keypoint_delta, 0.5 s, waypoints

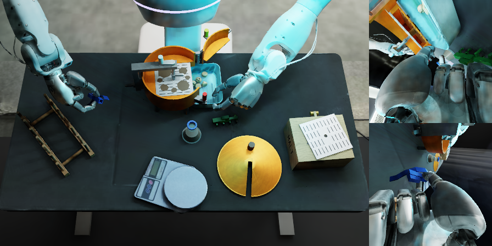R -283 1092 598, 81 58 9, 35 -61 71, 12, tips -43 -85 196, -41 -106 196, -24 -78 97, -3 -79 92, 16 -86 82. L 101 1154 627, -77 64 8, 2 14 -99, 25, tips -44 81 194, -43 114 193, -24 80 99, -4 81 93, 15 86 83. Camera 1223, 0 91 43, 100 0 0

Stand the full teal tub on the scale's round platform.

R571492555415560509397592502m500500500 L500499500499501495499500504t500501500i500499500l500500500
